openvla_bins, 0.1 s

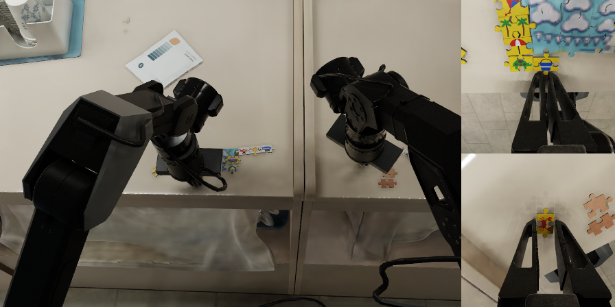R 221 7 913, 20 28 94, 78 53 -33, 13. L -58 48 934, 9 43 90, 99 2 -11, 2. Camera 862, -8 -44 -89

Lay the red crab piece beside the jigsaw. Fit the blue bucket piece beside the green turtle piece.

128 128 128 128 128 128 26 127 128 127 128 128 128 0
